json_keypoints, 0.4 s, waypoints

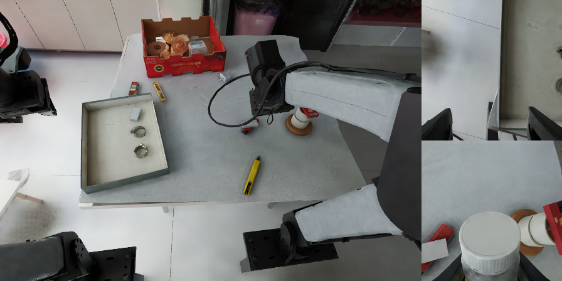R 348 -257 122, 52 -44 -73, -20 -90 39, 35. L 273 293 209, 32 7 -94, 22 -98 0, 59. Camera -60 -1 556, 56 -12 -82, -13 -99 6
{"right": {"points": [284.6, -204.9, 209.4, 353.0, -232.4, 110.8, 342.2, -281.8, 132.4]}, "left": {"points": [234.6, 284.4, 322.4, 281.8, 254.1, 209.1, 264.4, 331.5, 209.0]}}

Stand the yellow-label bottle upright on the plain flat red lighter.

{"right": {"points": [291.0, -260.0, 201.8, 369.0, -341.7, 155.8, 333.6, -366.8, 161.1]}, "left": {"points": [234.5, 284.3, 322.3, 281.8, 254.2, 209.1, 264.5, 331.5, 209.0]}}
